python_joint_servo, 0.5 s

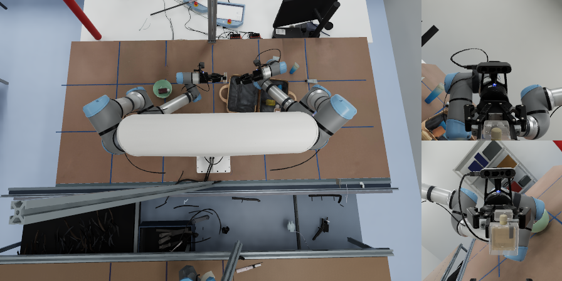R joints 53 -51 56 54 140 87, 475 -169 275, -19 96 -20, 71 -1 -71, 55. L joints -37 -147 -46 -220 -115 -73, 497 -82 297, -1 -100 -1, -71 0 70, 32. Camera -175 29 1620, 18 0 -98, -3 -100 0
right.servo_j([0.927, -0.892, 0.970, 0.951, 2.440, 1.524])
right.gripper.move(0.055)
left.servo_j([-0.651, -2.570, -0.795, -3.848, -2.014, -1.271])
left.gripper.move(0.032)

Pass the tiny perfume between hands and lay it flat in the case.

right.servo_j([0.859, -0.823, 0.970, 0.808, 2.407, 1.428])
left.servo_j([-0.651, -2.569, -0.795, -3.848, -2.014, -1.272])
left.gripper.move(0.000)
